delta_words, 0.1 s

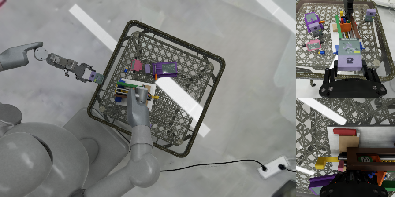R -28 1397 149, 2 99 10, -98 0 19, 5. L -298 1307 252, 82 49 -30, -35 1 -94, 50. Camera 1491, 0 99 10, 100 0 0

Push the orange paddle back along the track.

R right 7 down 1 near 2 tipaway 0 close 5 L right 0 tipaway 0 close 43
